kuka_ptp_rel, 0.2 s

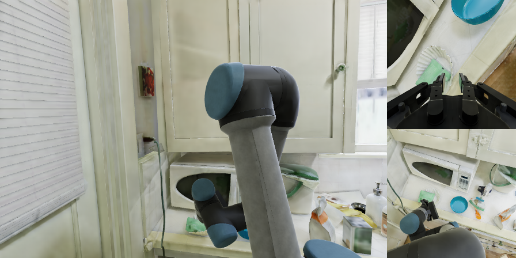R joints -187 -72 145 -194 -108 88, 457 -2 71, 44 -37 -82, -86 7 -50, 28. Camera -157 427 554, 85 -52 -9, -52 -85 -3

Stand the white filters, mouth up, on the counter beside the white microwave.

PTP_REL {A1 -0.54, A2 2.19, A3 -0.50, A4 -1.84, A5 0.28, A6 -0.49}
GRIP(28.0)
